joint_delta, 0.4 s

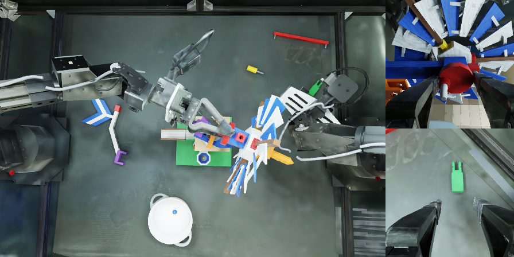R joints -9 0 51 -40 70 146, 150 -315 51, 56 -43 -71, -62 -78 -1, 38. L joints 22 7 24 65 -52 -142, 34 -55 270, -40 -92 -5, 0 -5 100, 42. Camera 2 -4 694, 9 2 -100, 1 -100 -2

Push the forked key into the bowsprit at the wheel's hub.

R499503503500499501501 L500500500500500500458
